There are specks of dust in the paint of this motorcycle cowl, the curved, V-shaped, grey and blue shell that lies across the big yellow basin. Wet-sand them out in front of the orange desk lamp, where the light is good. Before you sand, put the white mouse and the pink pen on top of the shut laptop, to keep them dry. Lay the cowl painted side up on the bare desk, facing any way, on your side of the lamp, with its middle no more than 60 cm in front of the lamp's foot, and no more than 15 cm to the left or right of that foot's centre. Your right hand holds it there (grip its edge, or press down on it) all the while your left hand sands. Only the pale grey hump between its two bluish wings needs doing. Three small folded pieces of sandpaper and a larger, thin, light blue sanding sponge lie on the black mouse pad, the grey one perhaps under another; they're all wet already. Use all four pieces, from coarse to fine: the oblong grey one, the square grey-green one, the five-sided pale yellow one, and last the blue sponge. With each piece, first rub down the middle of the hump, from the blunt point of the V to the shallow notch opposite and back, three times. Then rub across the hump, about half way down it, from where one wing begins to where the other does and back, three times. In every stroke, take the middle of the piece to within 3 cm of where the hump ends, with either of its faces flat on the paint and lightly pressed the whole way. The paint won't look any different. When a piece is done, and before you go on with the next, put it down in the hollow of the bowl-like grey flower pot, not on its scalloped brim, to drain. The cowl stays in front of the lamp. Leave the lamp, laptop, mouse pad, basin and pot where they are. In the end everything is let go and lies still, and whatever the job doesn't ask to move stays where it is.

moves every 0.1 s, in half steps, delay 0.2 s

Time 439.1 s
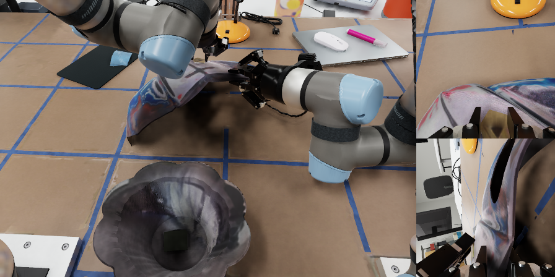C547 R517599390439534571513593466022 L499597407498582558599509491031

R500504498 L517514509493498509490
R500504498 L517514511493498509490
R500504498 L517514509493498509490
R500504498 L515512507495498506490
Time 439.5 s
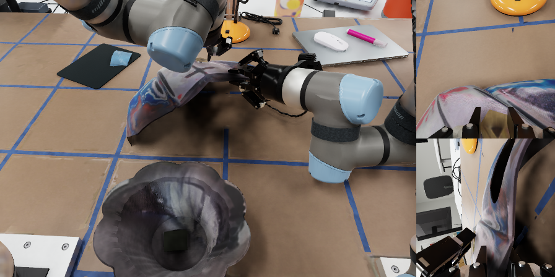C547 R517599390439534571513593466022 L500598409495583555599512491031

R500504498 L512512505495500506490
R500504498 L512510505496500504490
R500504498 L510510505496500504490
R500504498 L510510503
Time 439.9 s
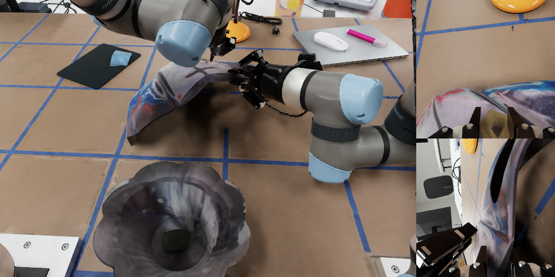C547 R517599390439534571513593466022 L502599410492584553599515492030

R500504498 L508510503496500504490
R500504498 L508508503
R502504498 L508508503
R502504498 L508508503496498502490
